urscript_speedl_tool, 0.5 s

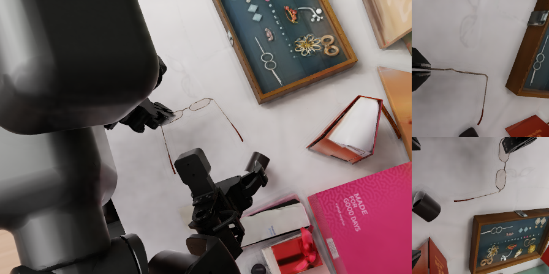R 55 1015 125, 19 79 58, 87 -41 28, 107. L -86 1113 262, 59 81 2, 49 -33 -81, 3. Camera 1190, 0 98 19, 100 0 0

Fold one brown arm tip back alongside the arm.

speedl(in_tool([0.000, 0.000, 0.000, 0.00, 0.00, 0.00]), a=5) # right
rq_move(0) # right
speedl(in_tool([0.064, 0.035, -0.031, -0.21, -0.09, 0.49]), a=5) # left
rq_move(255) # left
